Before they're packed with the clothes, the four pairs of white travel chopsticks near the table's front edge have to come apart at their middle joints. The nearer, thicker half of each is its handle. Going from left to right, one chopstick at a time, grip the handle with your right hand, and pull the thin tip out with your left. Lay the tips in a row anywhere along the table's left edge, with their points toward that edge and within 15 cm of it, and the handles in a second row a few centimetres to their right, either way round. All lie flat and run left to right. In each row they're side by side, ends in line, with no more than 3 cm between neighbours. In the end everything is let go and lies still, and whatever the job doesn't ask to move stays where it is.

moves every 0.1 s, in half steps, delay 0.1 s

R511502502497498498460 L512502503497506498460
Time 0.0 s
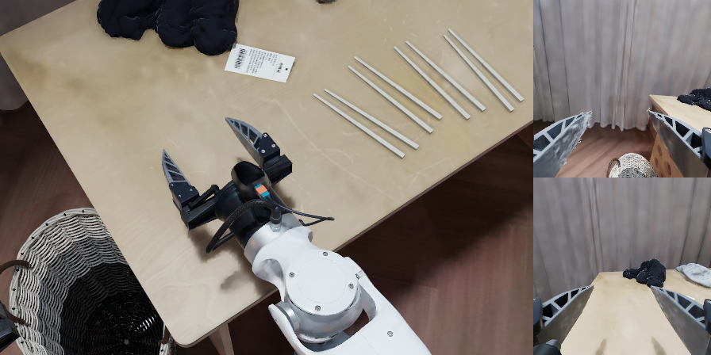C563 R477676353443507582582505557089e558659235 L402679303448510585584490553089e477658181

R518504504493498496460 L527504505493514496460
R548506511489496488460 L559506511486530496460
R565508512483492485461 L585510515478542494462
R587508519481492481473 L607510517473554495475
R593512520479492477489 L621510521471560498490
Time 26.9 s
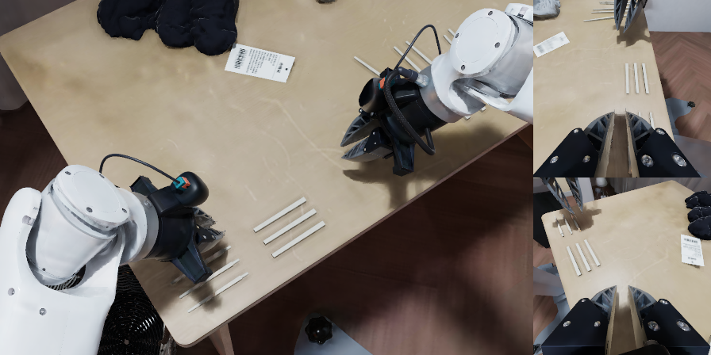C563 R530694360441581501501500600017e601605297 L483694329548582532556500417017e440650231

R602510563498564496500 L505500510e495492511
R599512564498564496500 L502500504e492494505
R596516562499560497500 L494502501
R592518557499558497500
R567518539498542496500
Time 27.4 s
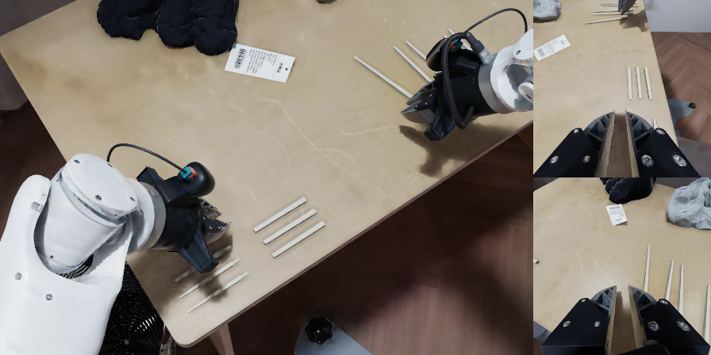C563 R553696378451581533556500583017e605597295 L485693331548582532556500417017e441648234

R544514525499526497500
R517508511500512500500
R504506500
R501504498
R501504498
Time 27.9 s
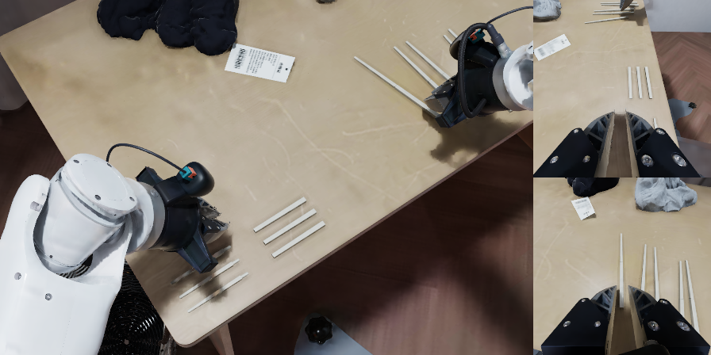C563 R561698382458582540569500572017e604598295 L484693331548582532556500417017e441648234

hold
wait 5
R500514500
R500528500
R498530499
R498524499
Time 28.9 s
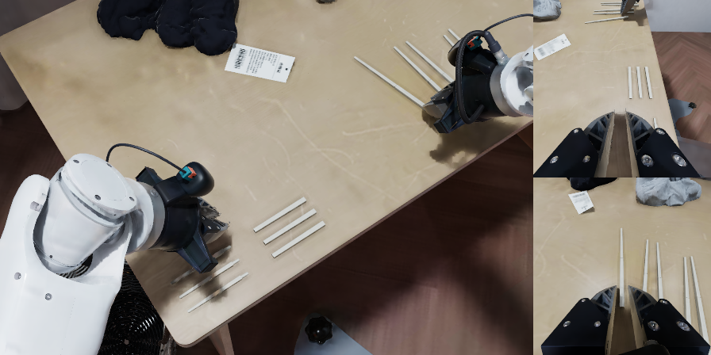C563 R561702382459582539569500572017e604601295 L484694331548582532556500417017e441648234

R499514502
R499510502
R499504502500500500483
R500502500500500500483
R501502498500500500494
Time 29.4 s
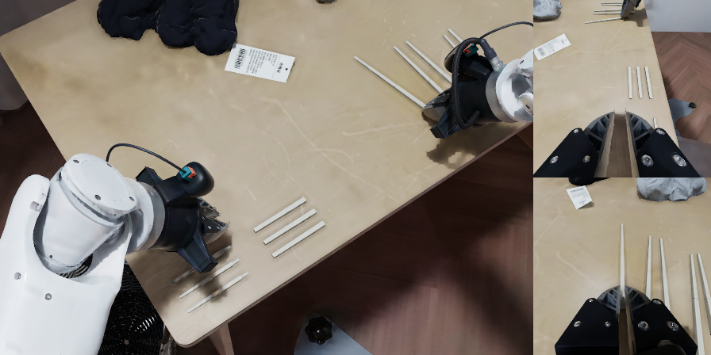C563 R561705382458582539569500572006e603603295 L484694331548582532556500417017e441648234

hold
R501492498
R501480498
R483470489500486500496
R466466479500474500496
R433470463502456501496
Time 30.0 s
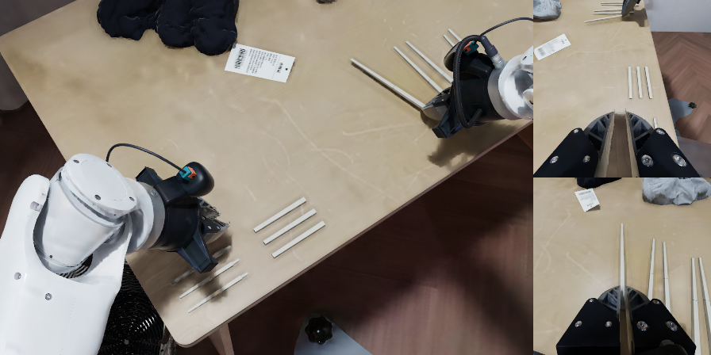C563 R559701380456582536564501577006e604601295 L484694331548582532556500417017e441648234

R413474451502442501496
R400482445501438503496
R394486446502438504496
R394490444502436504496
R394490444501436503496
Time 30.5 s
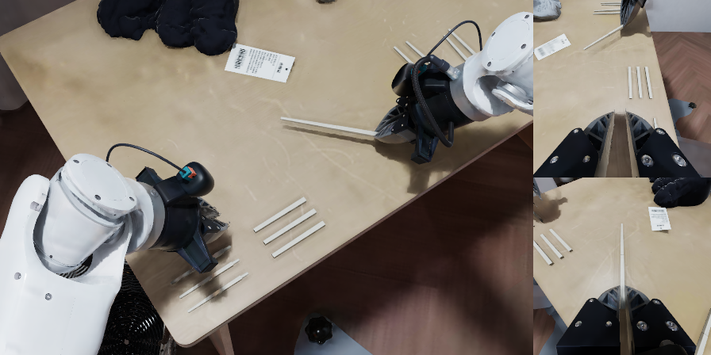C563 R538698365445583509516500599006e601605297 L484694331548582532556500417017e441648234

R394496444501436503496
R393498445501436506496
R400504449500440504496
R405508453501442503496e428558528
R428508467501458503496
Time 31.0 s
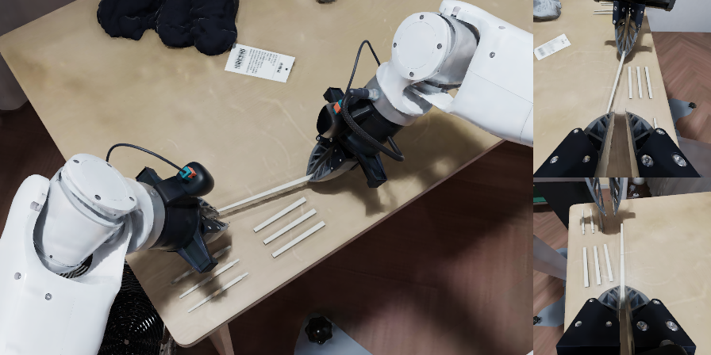C563 R514700350449583476458501591006e590618303 L484694331548582532556500417017e441648234

R449506480500476504496
R480504495502490501496
R492500497
hold
hold
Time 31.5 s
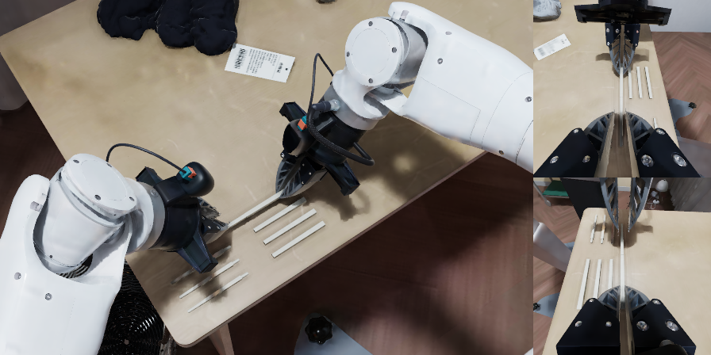C563 R505701346453582468444500583006e582623306 L484694331548582532556500417017e441648234

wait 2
L506518501
L510536504
L513538498
L511532497
L507522500
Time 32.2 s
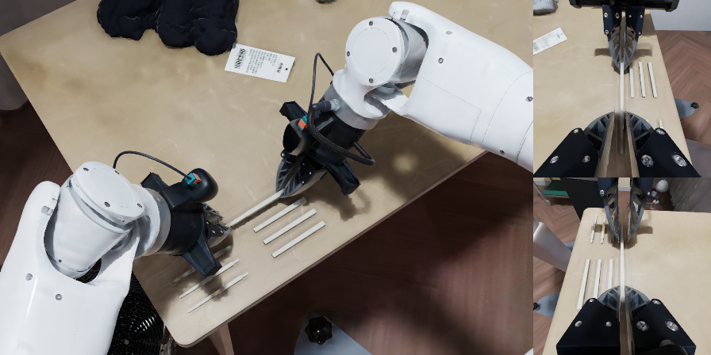C563 R505701346453582468444500583006e583623306 L485699332548582532556500417017e442649234

L506516499
L504508498500500500482
Re500488507 L504504498500500500482
Re500488507 L504502498500502500494
hold
